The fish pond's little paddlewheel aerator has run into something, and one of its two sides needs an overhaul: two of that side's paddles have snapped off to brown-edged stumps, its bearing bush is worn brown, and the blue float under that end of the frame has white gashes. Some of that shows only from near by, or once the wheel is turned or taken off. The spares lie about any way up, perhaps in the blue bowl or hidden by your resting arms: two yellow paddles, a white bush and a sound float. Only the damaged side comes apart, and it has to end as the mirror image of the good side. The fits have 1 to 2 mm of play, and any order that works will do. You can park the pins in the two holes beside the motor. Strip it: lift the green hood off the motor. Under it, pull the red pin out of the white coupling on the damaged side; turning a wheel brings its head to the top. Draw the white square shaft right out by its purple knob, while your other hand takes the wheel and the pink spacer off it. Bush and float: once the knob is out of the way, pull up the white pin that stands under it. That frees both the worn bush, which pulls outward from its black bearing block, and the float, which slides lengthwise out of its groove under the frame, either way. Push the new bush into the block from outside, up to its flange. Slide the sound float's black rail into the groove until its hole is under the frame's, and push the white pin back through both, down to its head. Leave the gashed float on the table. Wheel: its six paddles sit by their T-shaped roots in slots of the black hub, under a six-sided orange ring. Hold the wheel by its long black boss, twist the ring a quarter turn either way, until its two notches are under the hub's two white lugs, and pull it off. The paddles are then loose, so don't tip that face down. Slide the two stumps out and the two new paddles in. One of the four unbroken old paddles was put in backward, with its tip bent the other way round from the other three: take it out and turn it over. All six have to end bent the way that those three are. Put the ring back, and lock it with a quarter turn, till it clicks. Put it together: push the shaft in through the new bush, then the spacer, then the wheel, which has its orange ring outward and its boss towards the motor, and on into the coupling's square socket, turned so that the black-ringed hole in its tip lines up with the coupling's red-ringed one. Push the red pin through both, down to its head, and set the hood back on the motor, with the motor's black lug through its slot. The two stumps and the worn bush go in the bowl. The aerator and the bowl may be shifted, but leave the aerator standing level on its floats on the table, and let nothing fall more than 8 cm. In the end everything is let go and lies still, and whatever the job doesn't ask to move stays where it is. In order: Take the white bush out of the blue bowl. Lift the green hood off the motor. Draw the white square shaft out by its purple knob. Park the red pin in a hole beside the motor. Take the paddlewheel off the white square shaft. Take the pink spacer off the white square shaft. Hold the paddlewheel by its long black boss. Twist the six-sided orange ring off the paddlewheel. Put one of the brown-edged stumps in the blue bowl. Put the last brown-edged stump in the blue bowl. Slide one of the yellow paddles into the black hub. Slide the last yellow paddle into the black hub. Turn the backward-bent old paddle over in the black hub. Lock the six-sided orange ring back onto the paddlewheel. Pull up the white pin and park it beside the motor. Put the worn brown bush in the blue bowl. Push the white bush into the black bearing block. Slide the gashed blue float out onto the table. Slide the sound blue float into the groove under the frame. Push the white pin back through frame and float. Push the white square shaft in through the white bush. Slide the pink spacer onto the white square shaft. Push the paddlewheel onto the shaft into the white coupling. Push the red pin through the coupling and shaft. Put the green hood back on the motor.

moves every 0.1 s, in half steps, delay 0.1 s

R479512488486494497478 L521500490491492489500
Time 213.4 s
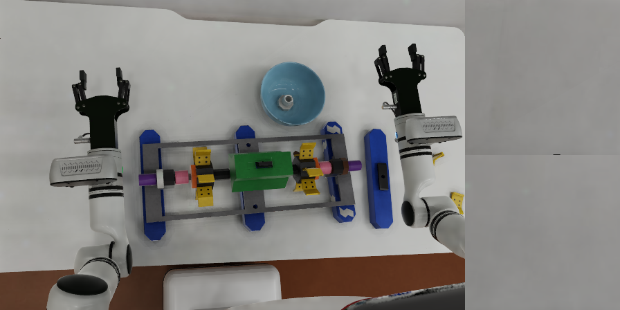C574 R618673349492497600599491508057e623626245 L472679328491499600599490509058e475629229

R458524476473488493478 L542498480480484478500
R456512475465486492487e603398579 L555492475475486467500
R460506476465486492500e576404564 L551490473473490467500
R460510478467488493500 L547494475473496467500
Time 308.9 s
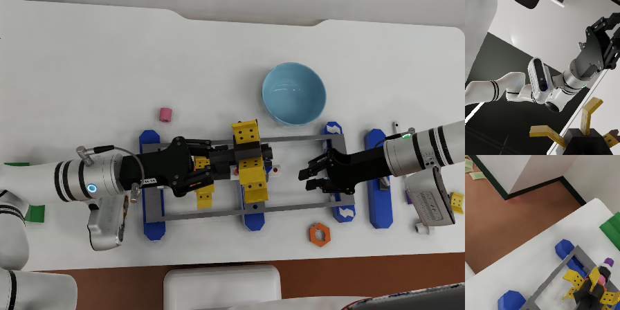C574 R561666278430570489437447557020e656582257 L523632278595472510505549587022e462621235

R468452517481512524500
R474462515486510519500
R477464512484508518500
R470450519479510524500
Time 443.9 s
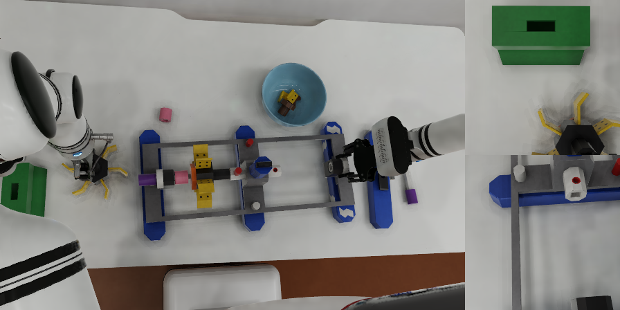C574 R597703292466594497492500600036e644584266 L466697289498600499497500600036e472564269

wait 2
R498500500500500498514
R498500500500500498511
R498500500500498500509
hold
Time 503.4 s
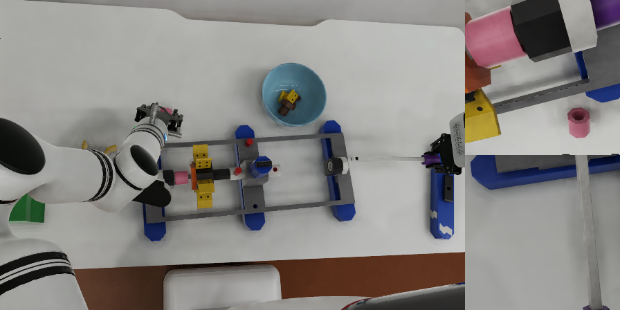C574 R650703297492600500498500600022e656589254 L501703319514582556403500524040e465588264

R489512505500486502490
R490508503500492500490
R492504499
R494502499
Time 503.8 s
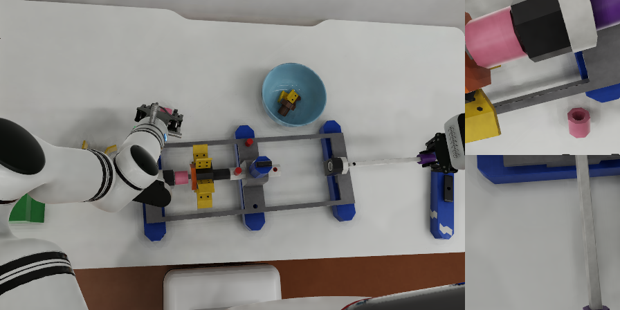C574 R649705298492600499491500600022e655591255 L501703319514582556403500524040e465588264

hold
hold
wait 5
R496498500
R492498499500500502490
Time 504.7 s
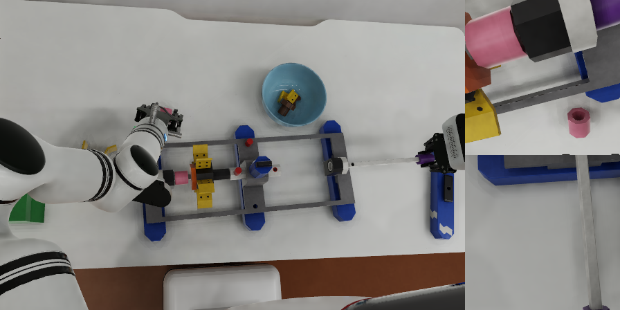C574 R648705298492600499490500600022e654591255 L501703319514582556403500524040e465588264

R494498501
hold
R494500499
R488500499
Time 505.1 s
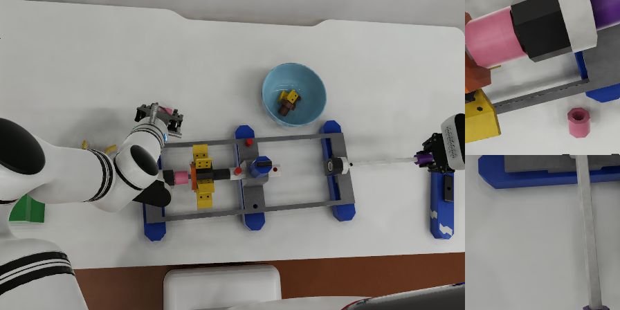C574 R647705298492600499490500600022e654591255 L501703319514582556403500524040e465588264

R482498498
R482498500
R486498501
R494498501
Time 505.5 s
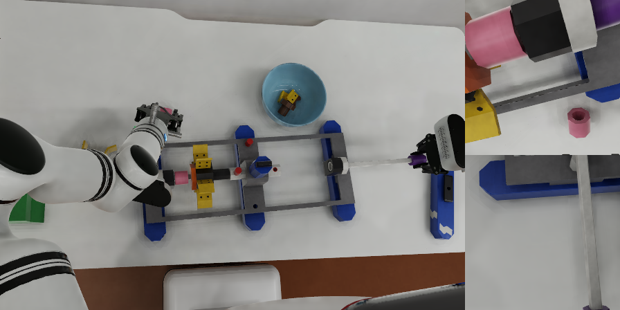C574 R643705297491600499490500600022e654591255 L501703319514582556403500524040e465588264

R494498501
R490498501
R488498501
R490498501
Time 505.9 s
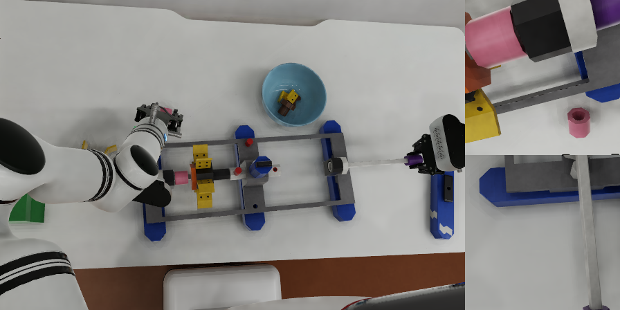C574 R640705297491600499490500600022e654590256 L501703319514582556403500524040e465588264

R494498501
hold
hold
hold
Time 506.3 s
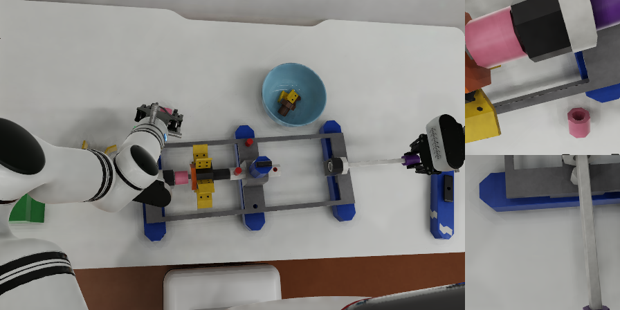C574 R639705297491600499490500600022e654590256 L501703319514582556403500524040e465589263

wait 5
L500528496498490500500
L501550494498482500500
L507556489498484500500
L507538491500490500500
L504530502500494500500
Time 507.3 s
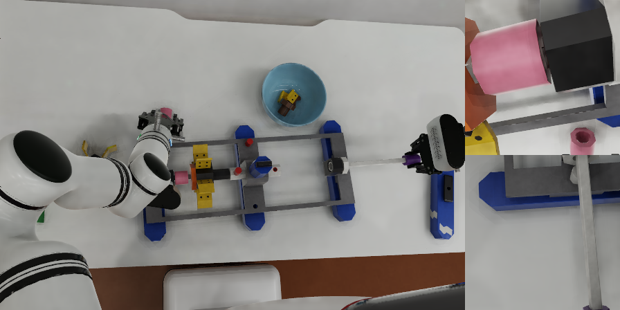C574 R639705297491600499490500600022e654590256 L501711318508582557401500514040e469596263

L501526510
L501522510
L501520506498498500500
L501516506
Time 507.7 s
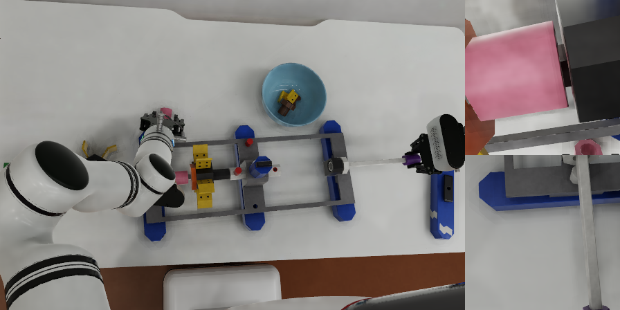C574 R639705297491600499490500600022e654590256 L501716320507582557401500512040e472601262

L502512504
L501512506
L501514506
L501512506
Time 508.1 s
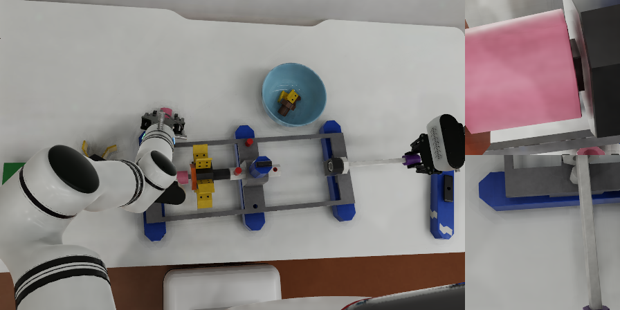C574 R639705297491600499490500600022e654590256 L502719321506582557401500512040e474603262

L500508502
L498504500
L498502498500500500492
L500502498500500500492
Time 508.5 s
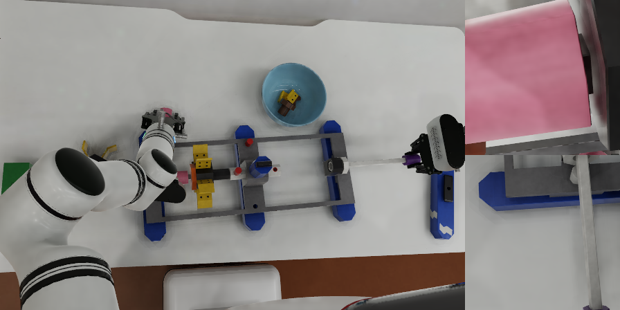C574 R639705297491600499490500600022e654590256 L502719322507582557401500512039e475604261

L500500500500498500484
L500500500500498500484
L500500502500500500484
L500500500500500500485
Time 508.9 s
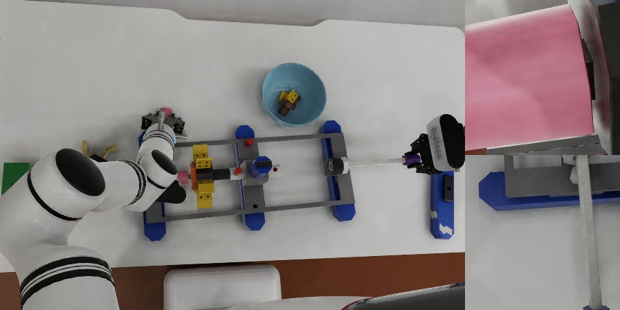C574 R639705297491600499490500600022e654590256 L502720321506582556401500511026e475604261

L500500500500500500492
L500500500500500500492
L500500500500500500492
hold
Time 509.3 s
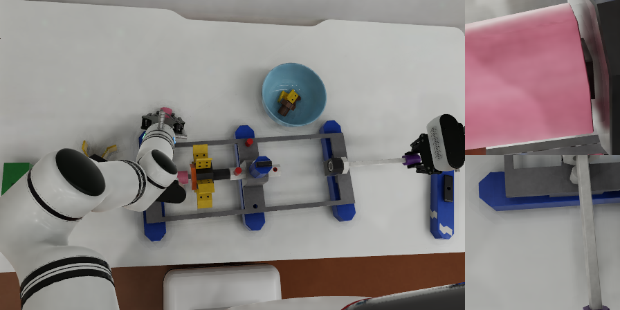C574 R639705297491600499490500600022e654590256 L502720321506582557401500511026e475603262

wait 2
L508472501500504500490
L516442500500508502490
L536442506500516502490
L554458505498524502490
L560472502496524502490
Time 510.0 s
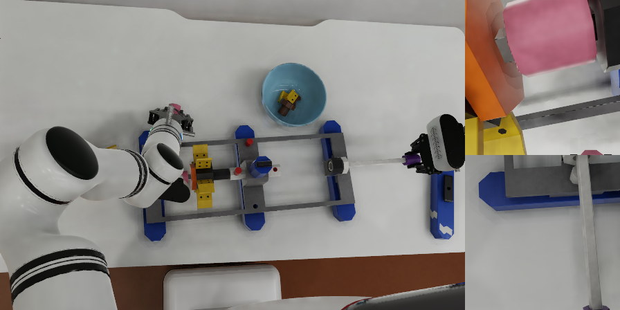C574 R639705297491600499490500600022e654590256 L508711321510583555402499520026e475595265

L562472502496524502490
L566470501496526502490
L564470501496526502490
L562470500498526502490
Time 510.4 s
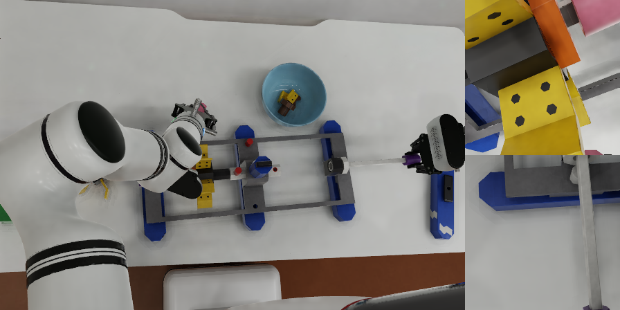C574 R639705297491600499490500600022e654590256 L520706321519585549407499537026e482588270

L566470499498528502490
L563476496496524500490
L565478495496526500490
L567480491498530500490
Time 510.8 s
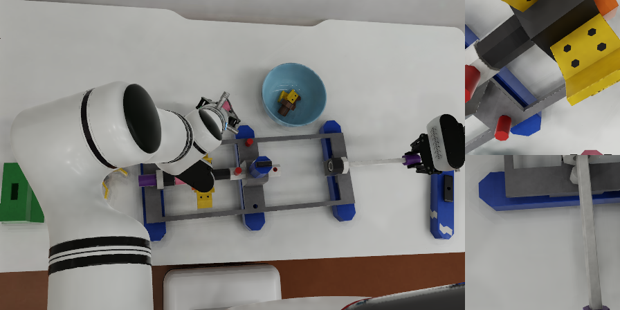C574 R639705297491600499490500600022e654590256 L533701320527586543416499554026e490582272

L559484490500524500490
L558488486500524500490
L565490478498530500490
L554492481498526500490
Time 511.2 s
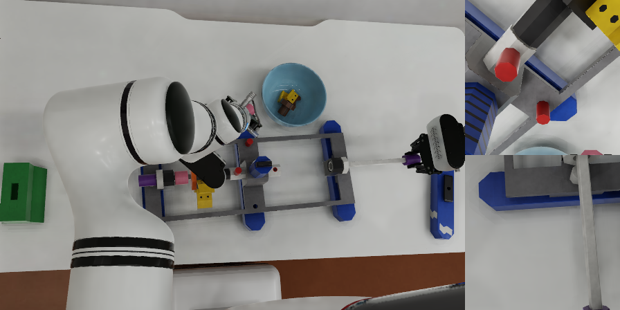C574 R639705297491600499490500600022e654590256 L545698317534587536427500569026e496579273

L552496479500526500490
L561500472502530498490
L551502473500524498490
L549506469500524496490
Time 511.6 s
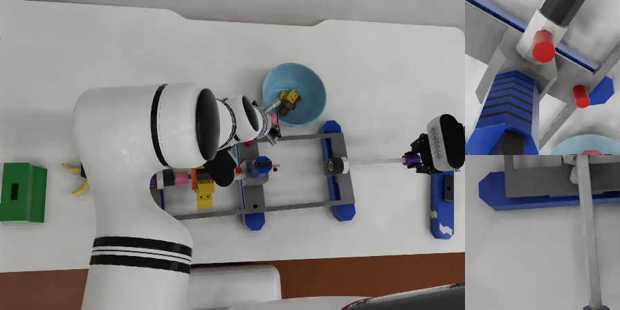C574 R639705297491600499490500600022e654590256 L558698311542586528444501583026e502579272

L554508463502528496490
L546510464500522498490
L546512462500524498490
L552514461502528496490
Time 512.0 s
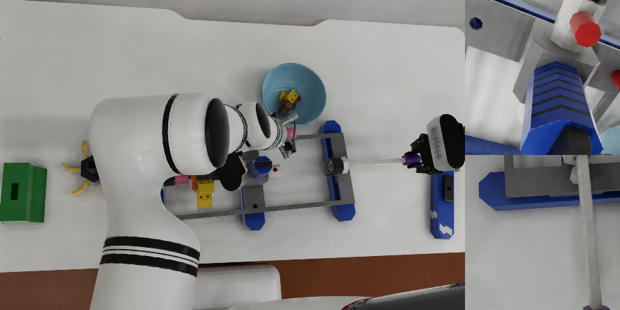C574 R639705297491600499490500600022e654590256 L566699305547585522458500591026e504582271

L546514462500524496490
L542514462500522496490
L540512466500520496490
L535512467500518496490
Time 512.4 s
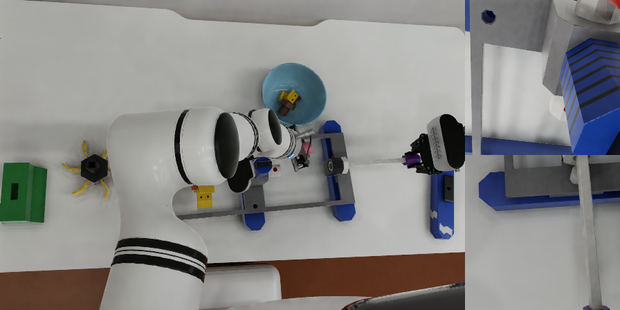C574 R639705297491600499490500600022e654590256 L576701298553584514475500597026e507587270

L529510475500516498490
L518506486500508498490
L515504489500506498490
L515504489500506498490
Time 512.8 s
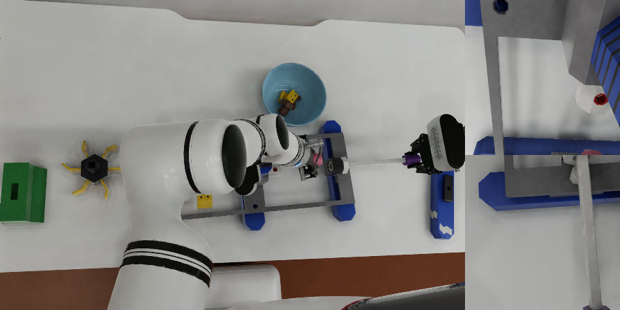C574 R639705297491600499490500600022e654590256 L581703294555583510484500599026e509590268

L515504487500508500490
L513504489500506500490
L513504493500506500490
L513504493
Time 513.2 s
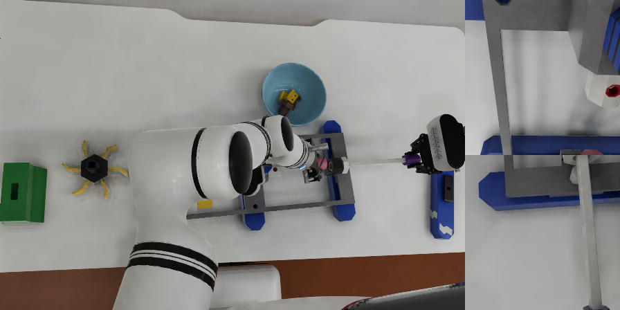C574 R639705297491600499490500600022e654590256 L583704292556583507488500599026e510592267

L513502491500506498490
L509502493
L504502498
hold
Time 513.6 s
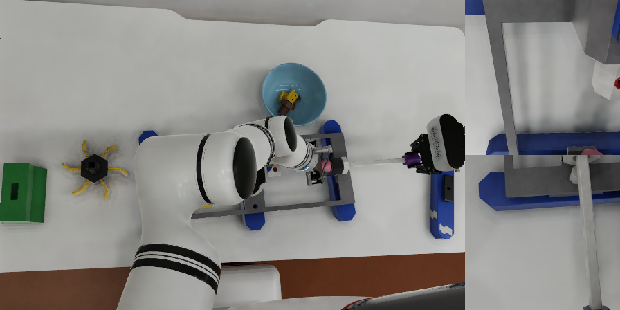C574 R639705297491600499490500600022e654590256 L585704291557582505491499600026e512593267

hold
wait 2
L502500500
L506500499
L506500499
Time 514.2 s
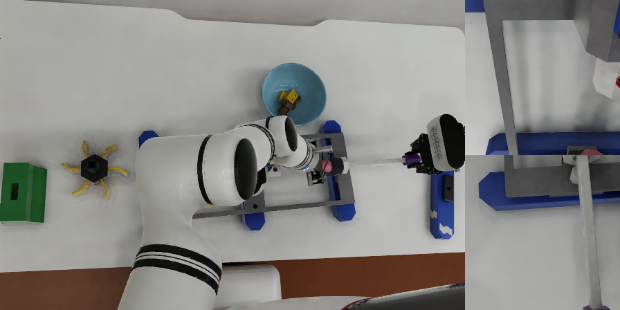C574 R639705297491600499490500600022e654590256 L586704291557582505491500600026e512594266

hold
R490500499
R480500498
R476498498
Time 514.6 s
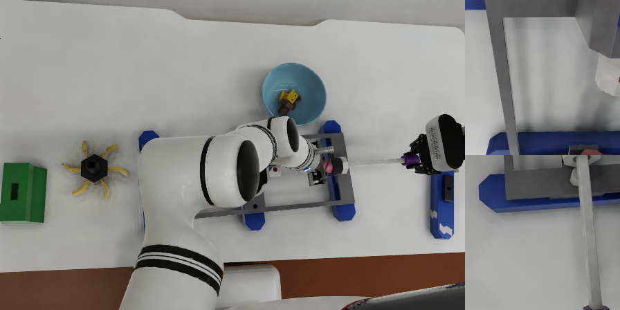C574 R638705297491600499491500600022e654589256 L586704291557582505491500600026e512594266

R480498498
R484500500
R490500501
R488500501
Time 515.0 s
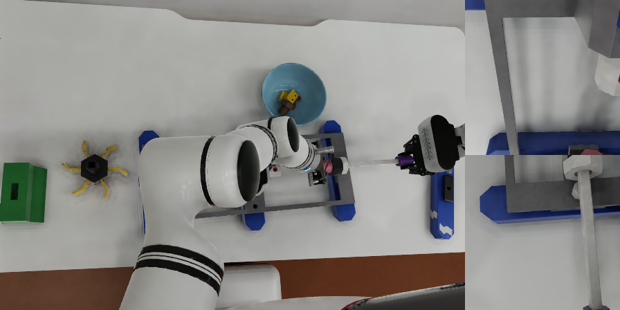C574 R635705296492600499490500600022e654589257 L586704291557582505491500600026e512594266

R484500498
R482500500502500500490
R484500500
R492500501
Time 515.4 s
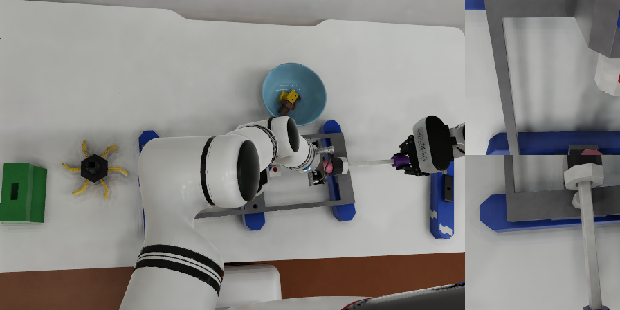C574 R632705296492600500491500600022e653588257 L586704291557582505491500600026e512594266

hold
hold
hold
L500500500500500500515
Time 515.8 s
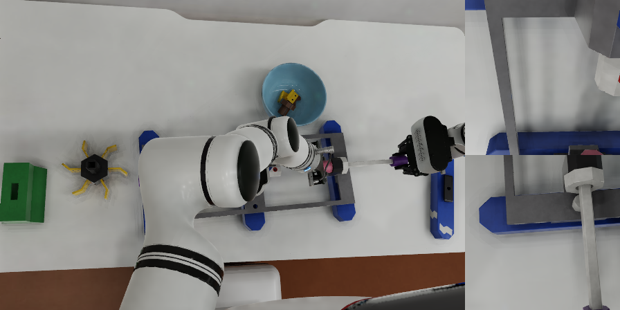C574 R632705296492600500491499600022e653588257 L586704291557582505491500600026e513594266

L500500500500500500515
L498500500500500500511
hold
hold
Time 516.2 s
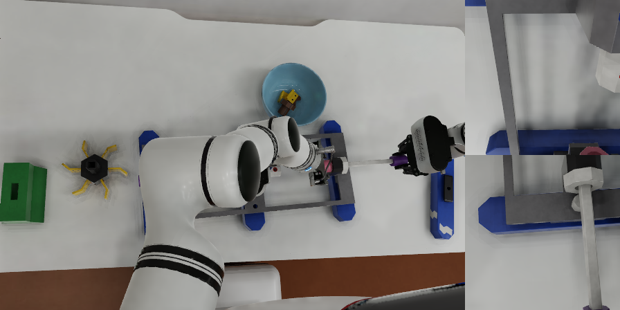C574 R632705296492600500491499600022e653588257 L587704291557582505491500600039e512594266

hold
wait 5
L480472498
L458442496
L447428487510506501500
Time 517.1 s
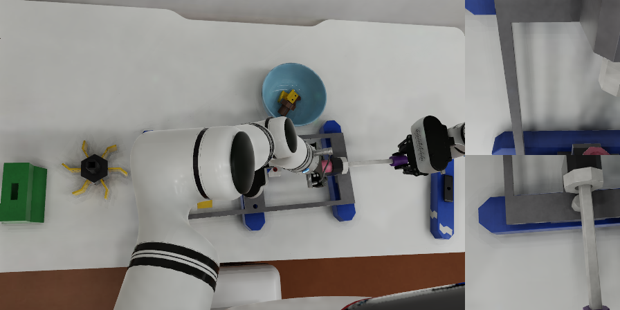C574 R631705296492600500491499600022e653588257 L584701289557582504491500600039e509590268

L446430474518514502500
L452444457520520502500
L456454461524520502500
L469470469518514500500
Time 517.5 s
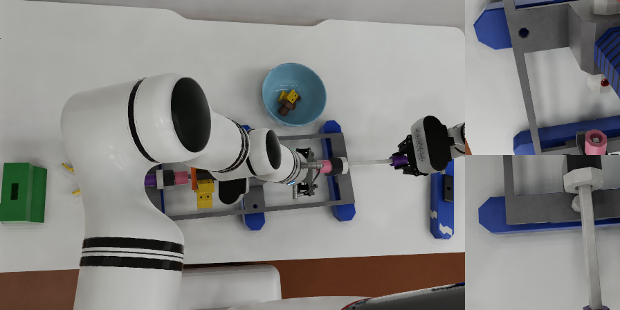C574 R631705296492600500491499600022e653588257 L574689283556582509503487599039e498576273

L463478470518514504500
L449478469523518510500
L462484474515514508500
L462488482515514508500
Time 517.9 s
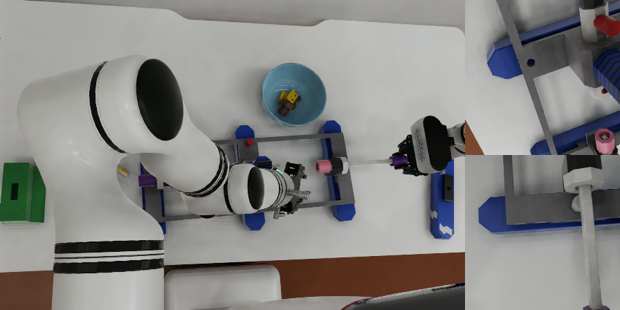C574 R631705296492600500491499600022e653588257 L565685276554583513515474595039e492571273

L442492480521518512500
L456496479515514510500
L457496486515514508500
L441498486521518510500
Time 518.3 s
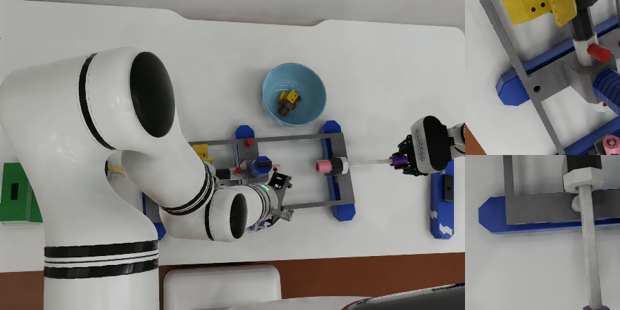C574 R631705296492600500491499600022e653588257 L556683272551584518528464589039e491568273

L449502485513512509500
L451502487510516505500
L439504488514524503500
L441506490510516503500
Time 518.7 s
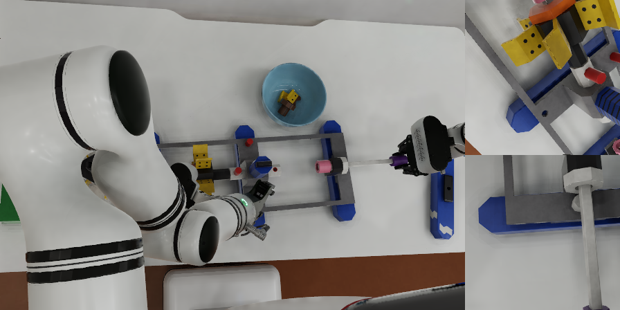C574 R631705296492600500491499600022e653588257 L543684269549585521544456578039e483569271

L447504491514514497500
L441506492523520492500
L437510490529512493500
L444508496535502495500
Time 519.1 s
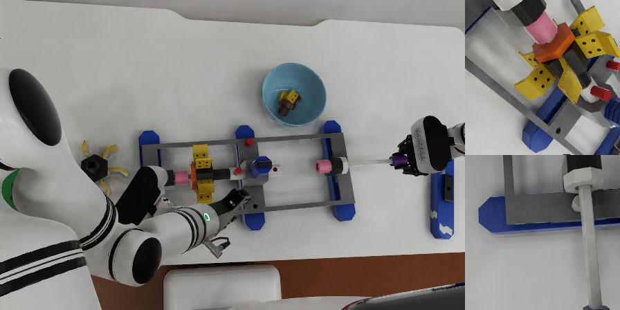C574 R631705296492600500491499600022e653588257 L534684267554580525551444565039e469574268

L457506492534496499500
L463506488534494501500
L469506487531492507500
L467508489531490513500
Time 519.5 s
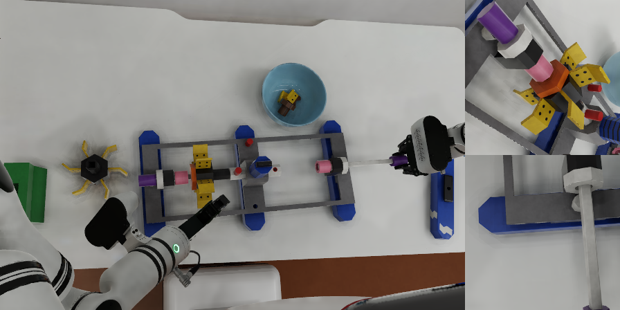C574 R631705296492600500491499600022e653588257 L525685267553571546552430548039e458589259

L467508489526488519500
L465508488522488522500
L461508486517490526500
L459508486515492530500
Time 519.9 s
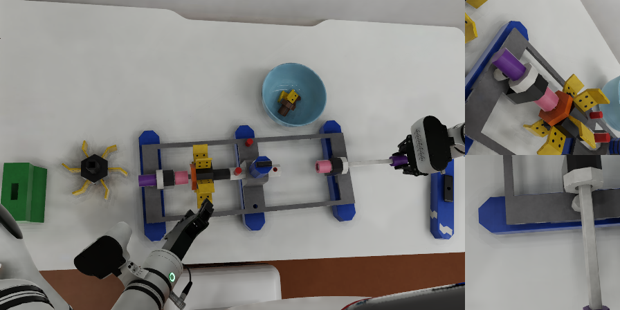C574 R631705296492600500491499600022e653588257 L517686266539567563561430537039e457605249

L453510487513494533500
L451510487509494533500
L441512490507500533500
L435514489505504533500
